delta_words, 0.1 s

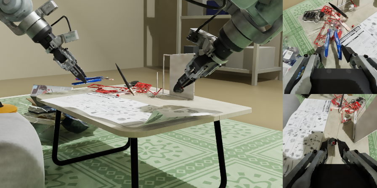R 96 147 893, -58 67 46, 62 0 78, 25. L -175 157 1101, 65 76 7, 7 3 -100, 48. Camera 198, 0 18 98, 100 0 0

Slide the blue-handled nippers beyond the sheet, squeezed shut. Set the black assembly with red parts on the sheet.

R left 1 up 1 tipaway 0 close 25 L up 1 near 2 tipaway 0 close 44
